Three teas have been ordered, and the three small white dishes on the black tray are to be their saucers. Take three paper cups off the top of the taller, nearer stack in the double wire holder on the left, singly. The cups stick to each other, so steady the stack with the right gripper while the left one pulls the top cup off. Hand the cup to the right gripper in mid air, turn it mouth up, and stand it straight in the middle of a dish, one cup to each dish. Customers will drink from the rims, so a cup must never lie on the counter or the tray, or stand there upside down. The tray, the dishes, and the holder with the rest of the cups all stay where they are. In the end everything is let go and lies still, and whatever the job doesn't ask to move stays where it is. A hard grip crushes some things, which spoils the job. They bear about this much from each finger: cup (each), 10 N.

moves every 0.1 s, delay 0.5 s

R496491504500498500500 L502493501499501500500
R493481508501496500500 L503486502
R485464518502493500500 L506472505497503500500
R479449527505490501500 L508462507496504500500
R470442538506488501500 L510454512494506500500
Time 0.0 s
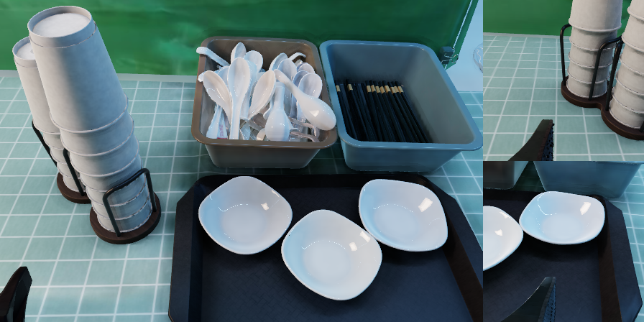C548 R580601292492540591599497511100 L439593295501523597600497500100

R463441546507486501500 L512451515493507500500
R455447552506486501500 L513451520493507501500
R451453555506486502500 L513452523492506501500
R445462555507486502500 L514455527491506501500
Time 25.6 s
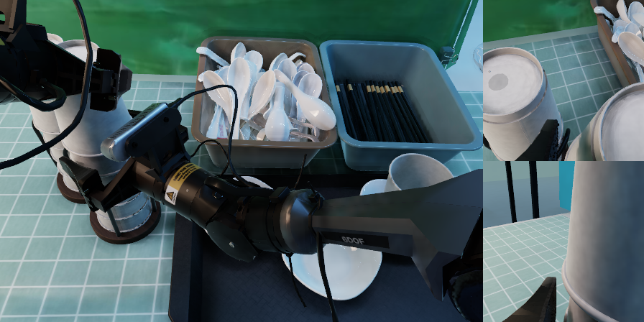C548 R456592341418506557557500582099 L460568342518559579597500477095

hold
hold
hold
hold
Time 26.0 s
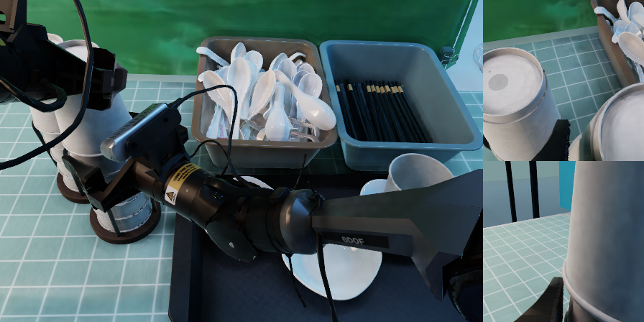C548 R456592341418506557557500582086 L460568342518559579597501477075

hold
hold
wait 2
L500497500
L500494500
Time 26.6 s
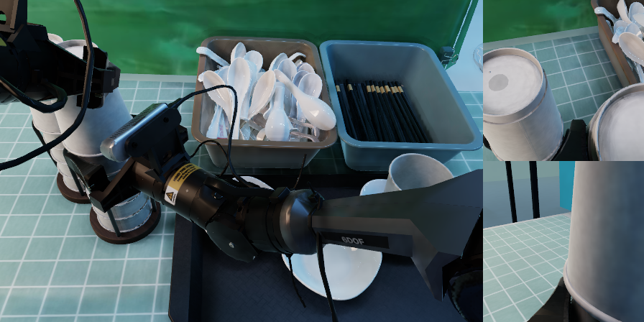C548 R456592341418506557557501582082 L460568342518559579597501477066

L500485500
L500476501
L500461500
R501504500 L500448499
R501508500499500497518 L500438499503499498500
R501506500499500498518 L500444496500499498500
R506504497499500499511 L505463496496497493500
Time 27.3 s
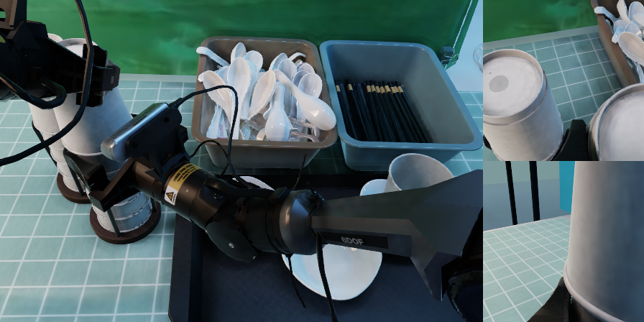C548 R456591341418504557557501582082 L460567342518560578597501477066

R511504493 L510479497493495489500
R521498486499500499500 L517493499489492482500
R528486481501500500500 L525499499487491478500
R542474472499500499500 L529502499486490475500
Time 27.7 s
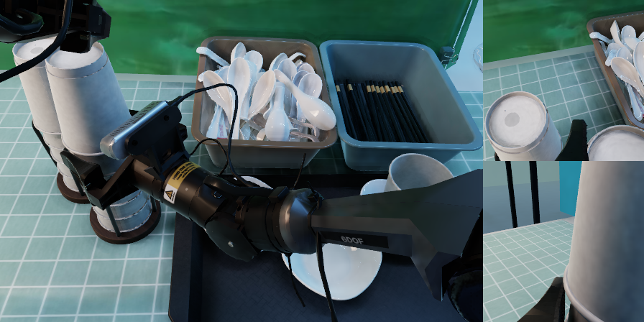C548 R456591341418504557557501582098 L461548343519557580597501477065

R554468464498501497500 L531504499486489475500
R560463469492504503500 L531506498485488474500
R561462477487508509500 L532507498485488474500
R558463489481512517500 L532508498485488474500
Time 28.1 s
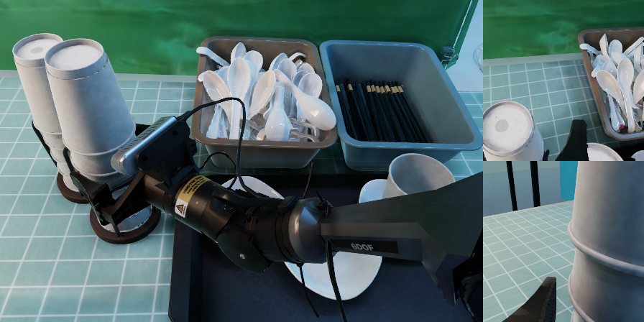C548 R460595338418510556557501582099 L464543344521560577598487483065

R555464496478515522500 L533508498485489475500
R551465501477516527500 L534508498485489475500
R548467503477516529500 L534507498486489474500
R545469504478515530500 L534507499486488474500
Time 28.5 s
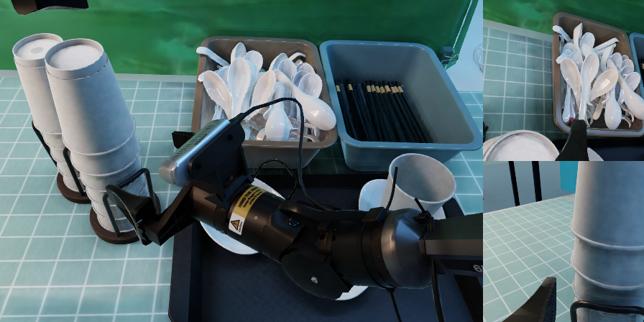C548 R479585326419514558559508580099 L475544345530564571590456502065

R543470505478515531500 L535506500487488474500
R542473504479514531500 L534508500487488474500
R542475504480514532500 L534510500486489474500
R542478502481513532500 L532510500486489475500
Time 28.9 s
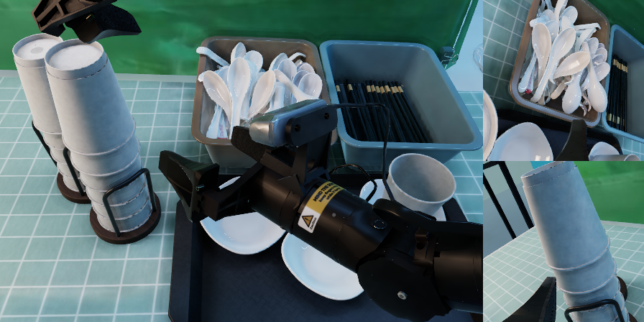C548 R494575325426511566565538566099 L484548345538566565576437519065

R542479501482512533500 L532510500485488475500
R542481500482512534500 L530510499485488475500
R542482499483511534500 L530510499485488475500
R537486498486510530500 L525508498487490479500
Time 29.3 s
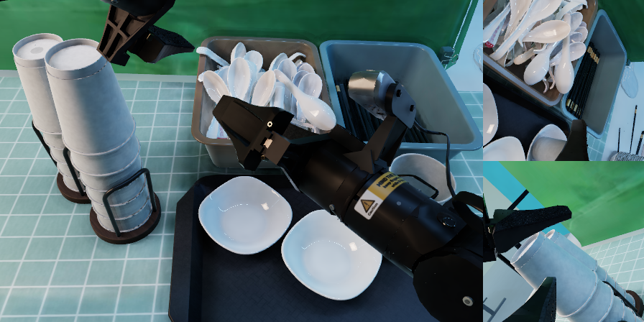C548 R509565326437506577553576538099 L496550346548562561548422541065

R532489498488508525500 L521507498488491482500
R523493498492506518500 L515504498491494487500
R518494499494504514500 L511503498493495491500
R511496499497502508500 L507501498496498495500
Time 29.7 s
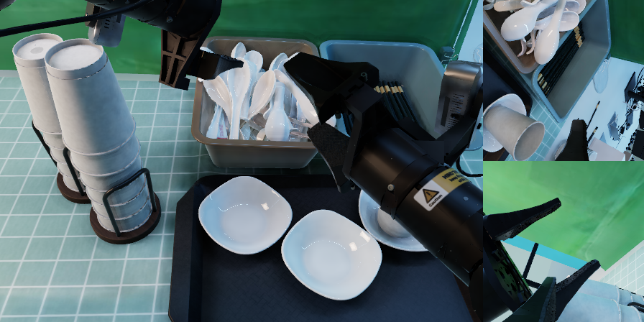C548 R520560327445502584529594517099 L504554346555559559523421556065

R507496500499501504500 L504500498498499498500
R504497500 L503499498
R503498500 L502499498
R503497500 L502499498
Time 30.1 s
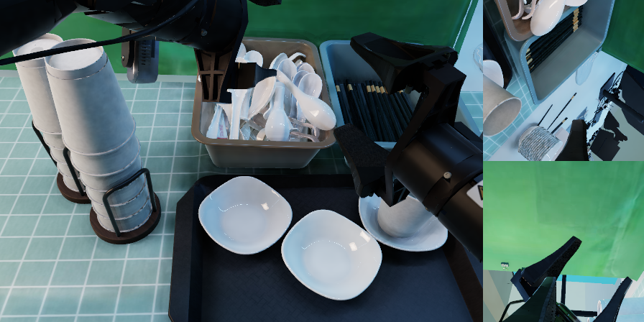C548 R530557326453500588502600501099 L510556347560555558501427568065

R503497499 L502499499
R502497499 L501499499
hold
hold
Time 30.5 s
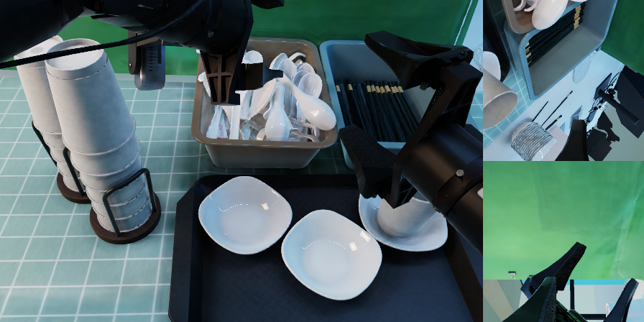C548 R531557326454500589499600499099 L511557347561555558499428569065

hold
hold
R495500501504500495500 L497497497503502503530
R491501503506499490500 L494494495506505507530
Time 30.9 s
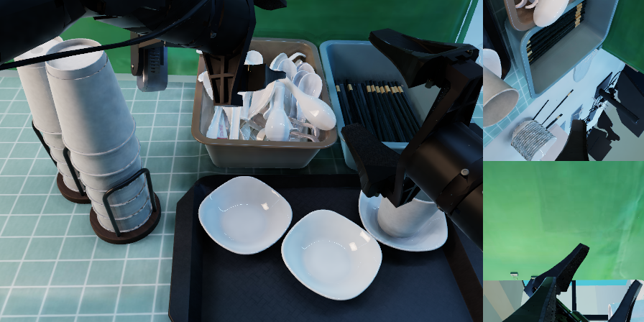C548 R531557326454500589498600499099 L511557346561555557499428570065

R482501504512497483500 L488490490511509515518
R474502506516495477500 L482487485514513521500
R465501506521492473500 L475483481517515527500
R460501505525491470500 L471481479519517530500
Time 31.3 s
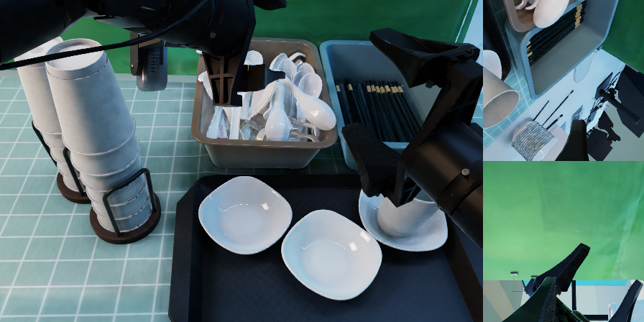C548 R531556326454500589499600500099 L511557346561555557500428569077

R455504503527489469500 L466480479520517532500
R453506502527489469500 L462481480520517533500
R449511502527488470500 L458483481520516534500
R446515502527488470500 L453485483520515535500
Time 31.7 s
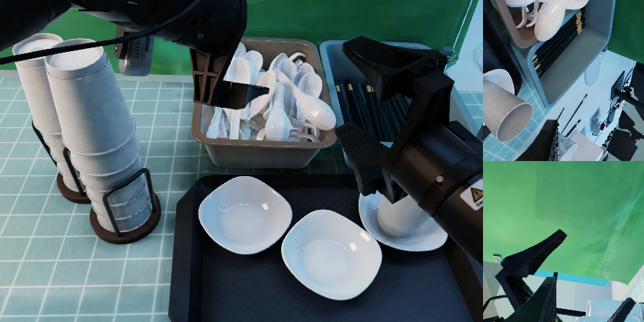C548 R525559327450499586521597513099 L508554343557559558521422558095

R441523503528487470500 L448490486519515535500
R438529503528487470500 L445496487518515535500
R434538504528487470500 L444504489517515535500
R433545505527488470500 L444509489517515535500
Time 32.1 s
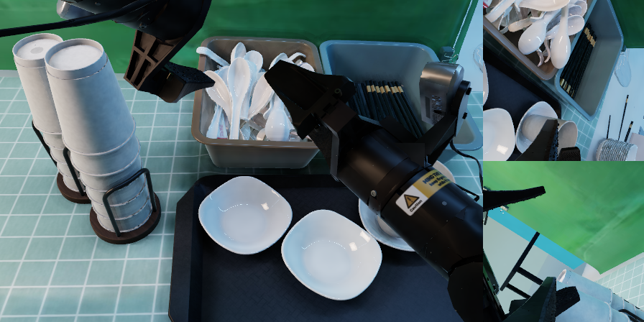C548 R512562328438497579549576542099 L498549337547563561558425533095

R441543504524489475500 L445515489517515534500
R450539502521490480500 L446517490518515533500
R464528499515492487500 L455515491516512528500
R473519498512494491500 L465512491514510523500
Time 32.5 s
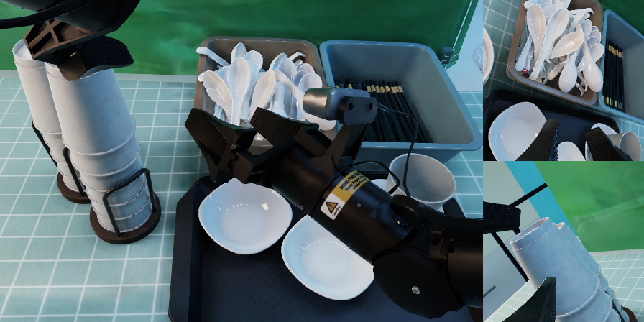C548 R493573330427500568562541567099 L482546332535564568585448506095

R483508497507496497500 L476508493510507516500
R489501497504498500500 L483505494507505511500
R492497497502498502500 L491502496504503505500
R493496498502499502500 L496500497502501502500
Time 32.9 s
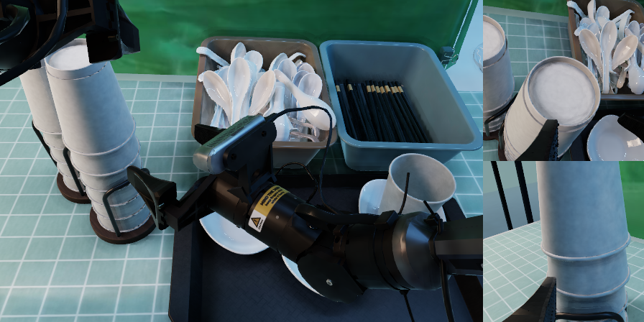C548 R479587331421506561561510579099 L465553329523564574597479487095

R494496498 L499498498
R494497498 L499498499
R496498499 L499498499
R498499500 L499498498
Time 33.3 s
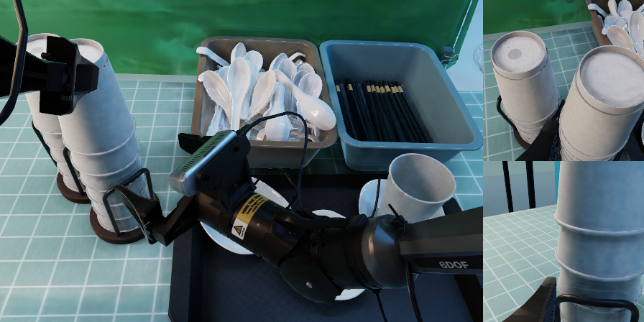C548 R475592331419508558559500581099 L457556327518560578597500478095

L499498499
hold
hold
hold
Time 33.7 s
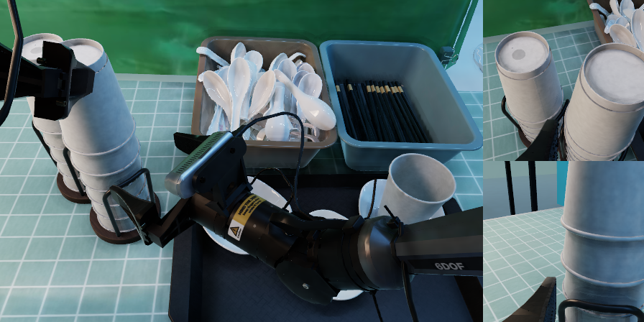C548 R474591330419506558558500582099 L456557327518560578597501477095

R491499505 L503506508
R482498511499499501500 L506512517500501499500
R471499519 L509521530
R464503525 L511528539
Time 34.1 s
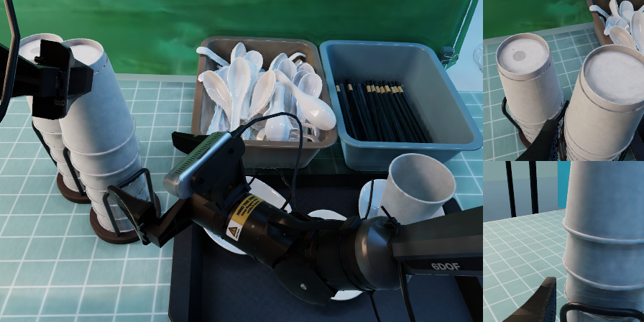C548 R473591330418506558558500582099 L456556327518559579597501477095

R466505523 L510529537
R471507519498500498500 L508525532
R481507512498500498500 L506518522
R488506508 L505513515
R494505504 L503509508
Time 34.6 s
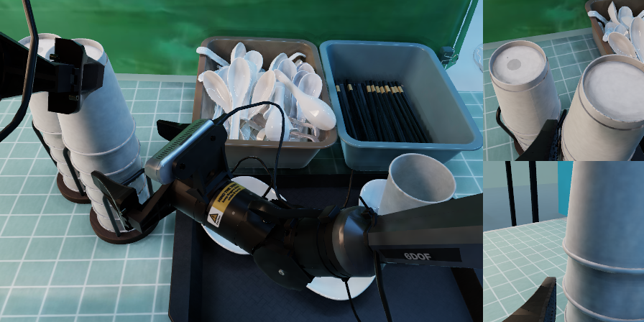C548 R465589336418502558558500582099 L458560334519558579597500477095

R497504502 L502506504
R499503500 L502505502
R500503500 L502505502
R500503500 L502505502
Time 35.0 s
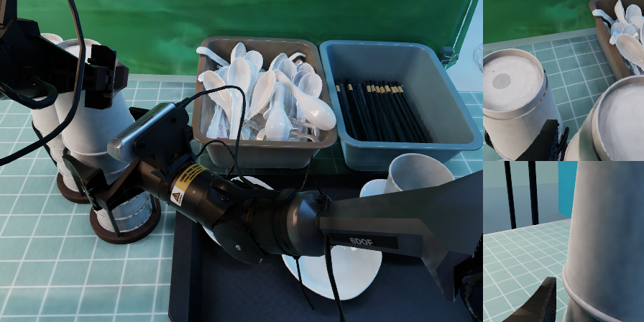C548 R458590340418503557557500582099 L460566341519558579597500477095

R500503500 L502505502
R501502500 L502504502
L501502501
hold
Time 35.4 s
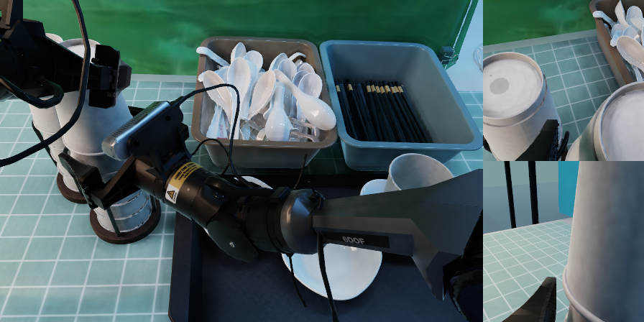C548 R456590341418503557557500582099 L460567342519558579597500477095

hold
hold
R500499500500500500480 L501500500500500499469
R500499500500500500480 L501500500500500499469
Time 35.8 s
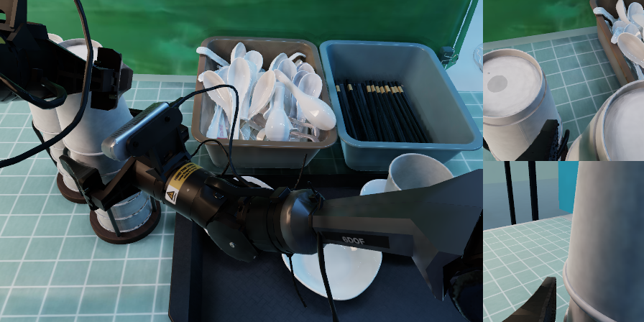C548 R456591341418505557557501582099 L460568343519559578597500477095

R500499500500500500489 L501500500500500499482
hold
hold
hold
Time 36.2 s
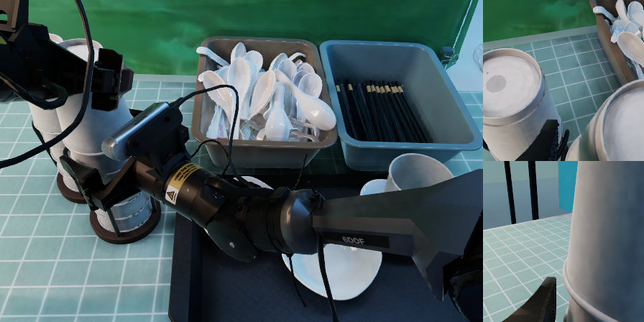C548 R456591341418505557557501582095 L460568343519559578597500477089

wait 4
L500497501
L500493501
L500484501
L500475501
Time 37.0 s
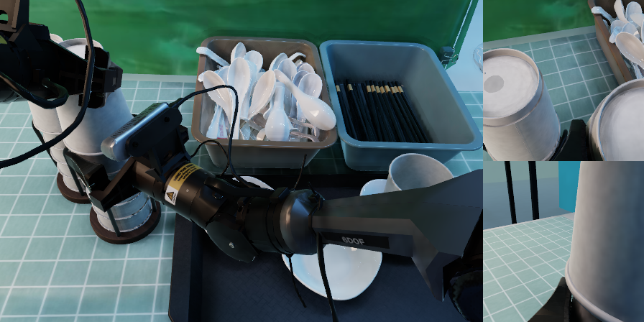C548 R456591341418505557557501582082 L461568343519559578597500476066

L500461500
R500505500 L499449499
R500505500499500499519 L499447497
R500505500500500500519 L499451495498499500500
R505505497500500500511 L503467496495497496500
R510504493 L507481497492495491500
R520499486499500499500 L515495498489492485500
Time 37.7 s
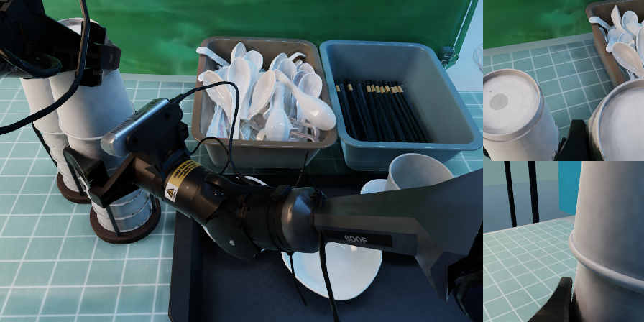C548 R456590341418504557557501582082 L461557344520558579597499476066

R528489480500500499500 L521501499487491480500
R543477471499500498500 L525505499486489478500
R554471464497500497500 L526507499485488477500
R561466468491504503500 L528508498484488476500
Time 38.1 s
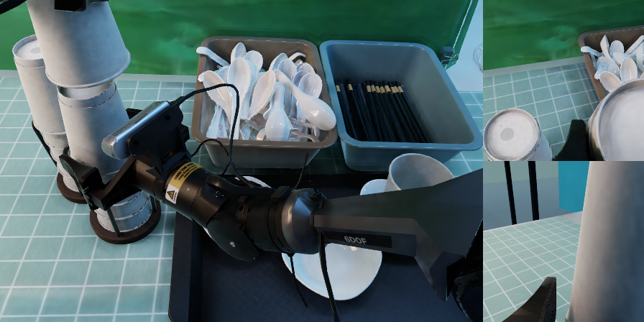C548 R457593340418507557557501582099 L463543344522557579597493478066

R561464476486507509500 L527509498484488477500
R558465487480511517500 L528510498484488476500
R556466495477515522500 L530510498485488476500
R552468501476516526500 L531510498485488476500
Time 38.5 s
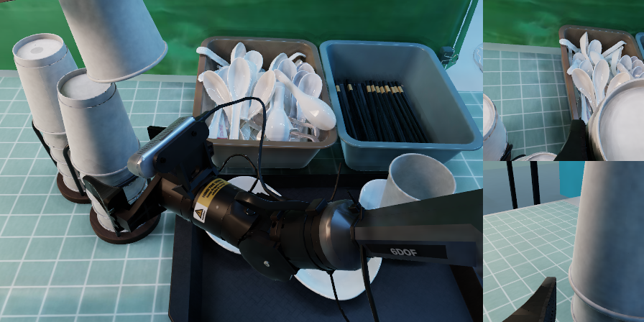C548 R467591333419512557557502582099 L470543345527561575595471489066

R549469503476516528500 L532509499485488476500
R546472504477515530500 L532507500486488475500
R544474504477515531500 L532507500487488475500
R543476503478514532500 L531507500487488475500
